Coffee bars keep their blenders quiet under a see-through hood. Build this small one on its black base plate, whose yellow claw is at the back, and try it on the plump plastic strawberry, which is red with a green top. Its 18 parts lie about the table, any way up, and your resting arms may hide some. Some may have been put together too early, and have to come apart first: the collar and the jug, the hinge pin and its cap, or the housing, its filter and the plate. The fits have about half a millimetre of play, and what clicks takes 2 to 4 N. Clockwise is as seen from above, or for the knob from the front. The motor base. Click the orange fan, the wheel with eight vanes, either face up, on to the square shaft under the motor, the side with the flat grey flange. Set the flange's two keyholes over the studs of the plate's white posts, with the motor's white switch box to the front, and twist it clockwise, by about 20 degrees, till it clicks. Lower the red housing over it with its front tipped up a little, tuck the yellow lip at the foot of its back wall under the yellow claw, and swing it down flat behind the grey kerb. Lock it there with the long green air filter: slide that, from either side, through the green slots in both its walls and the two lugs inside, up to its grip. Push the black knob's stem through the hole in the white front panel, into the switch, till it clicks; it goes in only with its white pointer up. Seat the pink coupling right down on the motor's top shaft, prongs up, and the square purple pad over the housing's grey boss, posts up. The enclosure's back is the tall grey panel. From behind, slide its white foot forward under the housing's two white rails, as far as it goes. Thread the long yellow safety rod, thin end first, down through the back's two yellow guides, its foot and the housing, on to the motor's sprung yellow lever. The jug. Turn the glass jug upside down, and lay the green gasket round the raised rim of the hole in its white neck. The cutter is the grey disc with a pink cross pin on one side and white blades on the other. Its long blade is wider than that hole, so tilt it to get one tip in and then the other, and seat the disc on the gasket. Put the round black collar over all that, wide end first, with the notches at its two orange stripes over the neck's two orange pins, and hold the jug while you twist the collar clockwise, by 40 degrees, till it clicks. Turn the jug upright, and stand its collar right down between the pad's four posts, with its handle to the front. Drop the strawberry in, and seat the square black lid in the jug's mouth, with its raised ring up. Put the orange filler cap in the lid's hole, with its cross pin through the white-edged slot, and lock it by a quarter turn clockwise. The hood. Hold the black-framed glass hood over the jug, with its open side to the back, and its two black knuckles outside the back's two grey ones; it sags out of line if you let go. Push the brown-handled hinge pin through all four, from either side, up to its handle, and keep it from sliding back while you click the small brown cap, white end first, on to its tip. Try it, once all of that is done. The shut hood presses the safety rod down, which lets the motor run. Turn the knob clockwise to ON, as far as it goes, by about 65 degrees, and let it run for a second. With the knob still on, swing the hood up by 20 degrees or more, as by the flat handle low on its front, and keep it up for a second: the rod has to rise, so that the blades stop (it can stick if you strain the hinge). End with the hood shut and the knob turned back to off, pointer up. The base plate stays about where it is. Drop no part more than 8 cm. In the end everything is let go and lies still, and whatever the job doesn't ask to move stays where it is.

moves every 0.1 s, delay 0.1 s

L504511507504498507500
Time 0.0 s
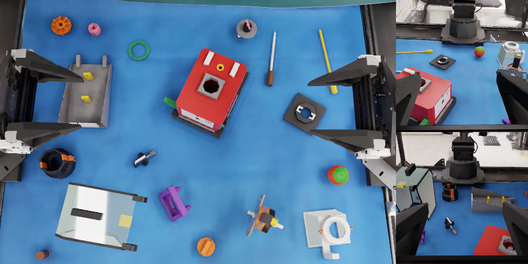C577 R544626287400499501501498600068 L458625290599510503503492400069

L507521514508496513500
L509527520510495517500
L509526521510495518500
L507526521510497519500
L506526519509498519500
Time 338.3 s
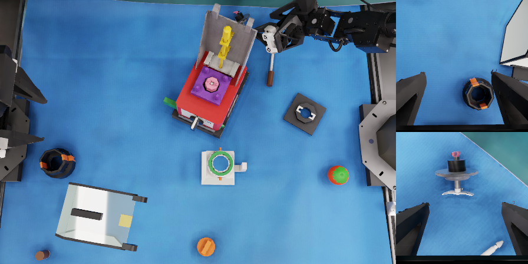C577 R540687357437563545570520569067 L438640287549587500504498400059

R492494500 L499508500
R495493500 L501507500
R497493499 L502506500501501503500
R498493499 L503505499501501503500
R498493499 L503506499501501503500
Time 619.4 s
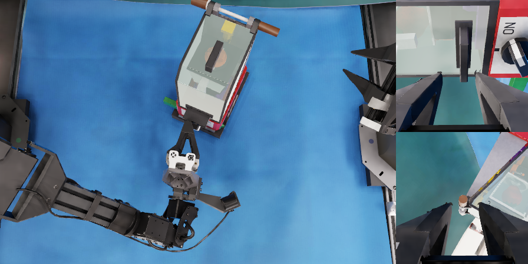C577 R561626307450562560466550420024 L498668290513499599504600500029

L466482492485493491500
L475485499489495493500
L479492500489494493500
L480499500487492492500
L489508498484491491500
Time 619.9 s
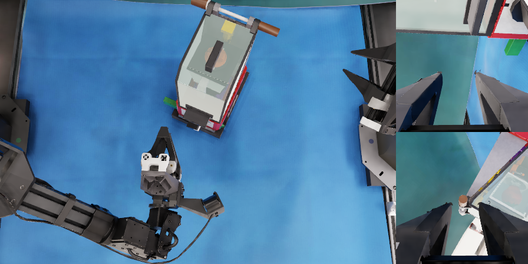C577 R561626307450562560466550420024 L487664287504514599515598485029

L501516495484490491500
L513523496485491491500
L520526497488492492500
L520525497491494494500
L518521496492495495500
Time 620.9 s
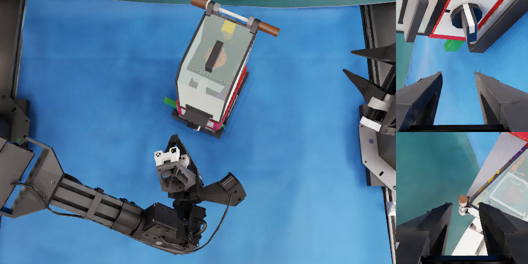C577 R561626307450562560466550420024 L493679286490540591535587466029

L508506498497499497500
L508506498497498497500
L509507497497499497500
L508505497497499498500
L506502497497500498500
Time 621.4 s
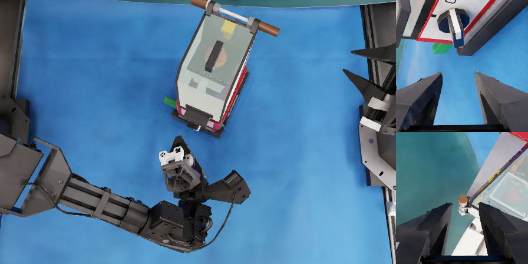C577 R561626307450562560466550420024 L496682286489542590538585464029

L504500498
L503499498
L504498498
L503498498
L503498499
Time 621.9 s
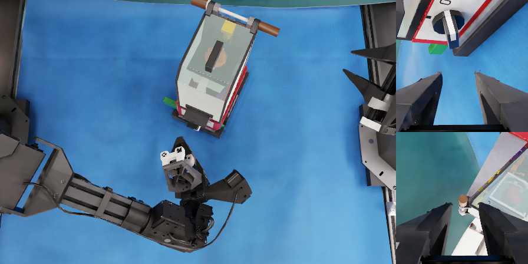C577 R561626307450562560466550420024 L496682286489544589538585463029

L502499499
L502499499
hold
hold
hold
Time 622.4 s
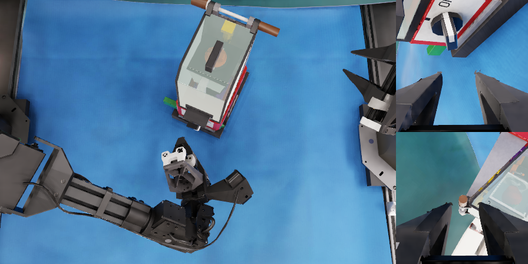C577 R561626307450562560466550420024 L497682285490545589539584462029

hold
hold
hold
hold
hold
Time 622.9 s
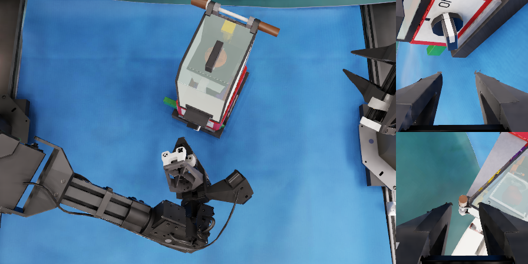C577 R561626307450562560466550420024 L497682285490545589539584462029

hold
hold
hold
hold
hold
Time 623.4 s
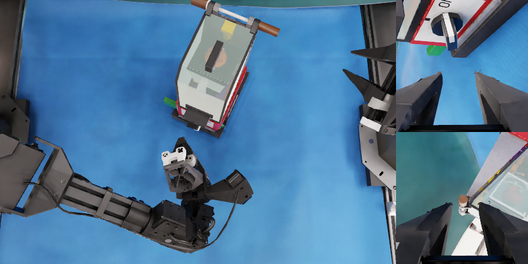C577 R561626307450562560466550420024 L497682285490545589539584462029

hold
hold
hold
hold
hold
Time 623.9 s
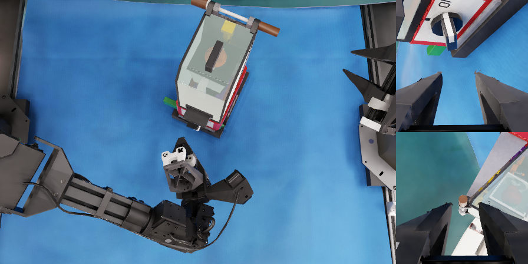C577 R561626307450562560466550420024 L497682285490545589539584462029

hold
hold
hold
hold
hold
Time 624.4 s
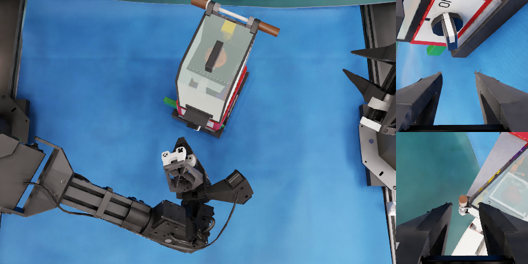C577 R561626307450562560466550420024 L497682285490545589539584462029

hold
hold
hold
hold
hold
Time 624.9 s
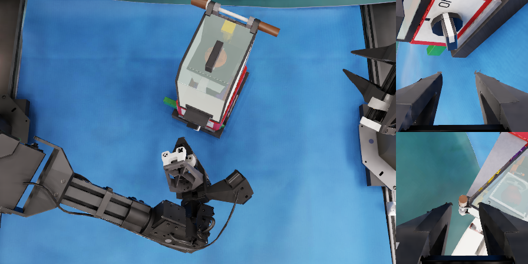C577 R561626307450562560466550420024 L497682285490545589539584462029

hold
hold
hold
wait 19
L504498508501499500500
L509498516
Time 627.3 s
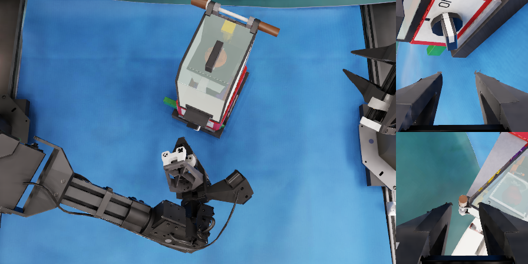C577 R561626307450562560466550420024 L497682285490545589539584462029

L508498516
L507501516501499499500
L508501514
L508501511
L505502508501499500500
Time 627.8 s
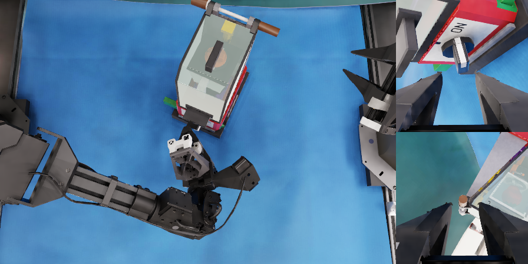C577 R561626307450562560466550420024 L500681292489544589540584463029

L504503507
L504504507
L504505508
L503506508
L501506506
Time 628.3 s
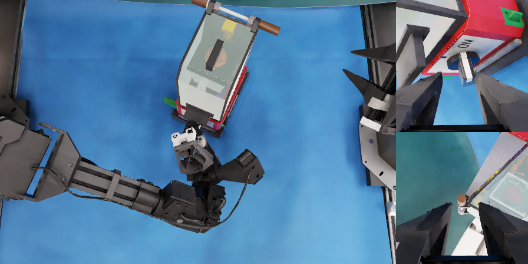C577 R561626307450562560466550420024 L502680294489544589541583463029

L501506505
L501506505
L501506504
L501506505501500501478
L500504504500500500478
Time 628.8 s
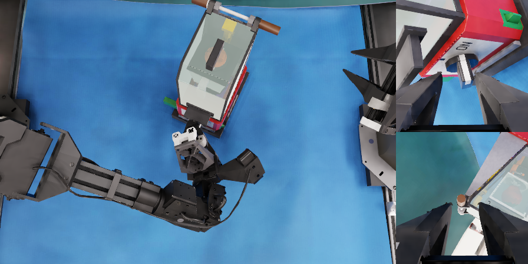C577 R561626307450562560466550420024 L502680295489544589541584464024

L500503502500500500488
hold
hold
hold
L499501501499498493490
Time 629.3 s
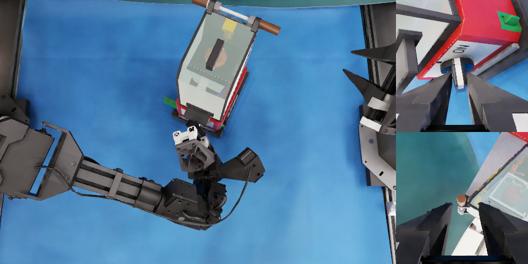C577 R561626307450562560466550420024 L502681295489544589541583463011

L499501501499496485490
L499500500497495480504
L499498501496494479500
L499498501496494479490
L498498501496494479490
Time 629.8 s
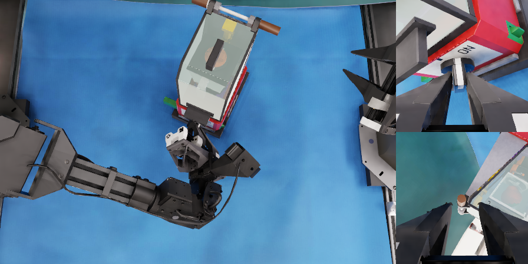C577 R561626307450562560466550420024 L502681295495548588563570466011

L498498500494495479504
L499499501492496479500
L499499501491498480490
L498499501491498480490
L498499501490499479490
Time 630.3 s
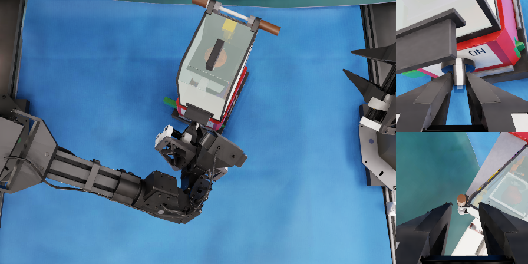C577 R561626307450562560466550420024 L502681295507555583583542464010

L498500500489500480490
L499499501489500480490
L498500500490500480490
L499500500490500480490
L498500501490500481490
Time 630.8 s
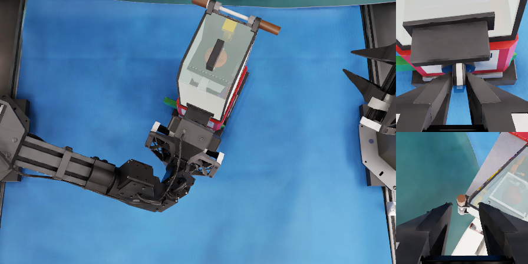C577 R561626307450562560466550420024 L502681295526562574592508461010

L498500501490501481490
L498500501490501481490
L498500500494501488490
L499500500497501495490
hold
